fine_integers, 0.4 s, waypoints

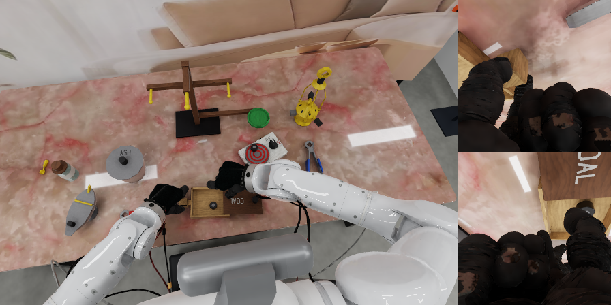R 329 -48 68, -27 32 -91, -75 -66 -1, 33, tips 8 -123 200, 6 -170 199, 8 -122 130, 21 -121 123, 31 -118 111. L 319 89 25, -14 -50 -86, 99 -4 -14, 21, tips -4 125 187, -7 163 190, -1 122 125, 9 123 120, 18 125 100. Camera 78 -32 914, 40 -7 -91, -17 -99 0
32881,-4793,6769,-26418,11890,5770,3283,816,-12294,20031,637,-16993,19901,827,-12191,12963,2118,-12057,12329,3147,-11804,11134,31860,8854,2490,19796,19769,-6728,2088,-424,12508,18708,-747,16327,19003,-93,12182,12542,875,12300,11983,1774,12485,10048

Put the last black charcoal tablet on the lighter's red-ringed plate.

29359,-1406,6305,-24722,14023,6908,3595,883,-12346,20005,683,-16908,19864,827,-12191,12963,2118,-12057,12328,3149,-11804,11136,31855,8840,2492,19802,19757,-6741,0,-450,12503,18714,-752,16338,19009,-93,12182,12542,876,12299,11985,1775,12484,10049
